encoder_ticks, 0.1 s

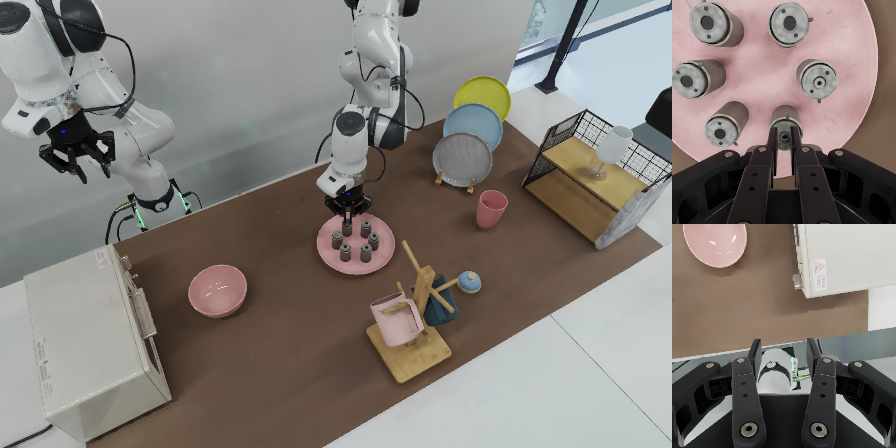R joints 11 -38 -17 -115 -11 78 7, 318 -501 410, 0 0 -100, -16 -99 0, 44. L joints -23 10 -21 -119 5 129 -12, 446 48 77, 0 0 -100, -52 -85 0, 13. Camera 1169 -395 1100, -55 31 -78, 49 87 0
2174,1614,1859,741,1924,2930,2123,44,1782,2158,1805,697,2100,3512,1913,13

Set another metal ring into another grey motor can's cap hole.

2174,1614,1859,741,1924,2930,2123,44,1783,2151,1804,702,2095,3499,1918,13
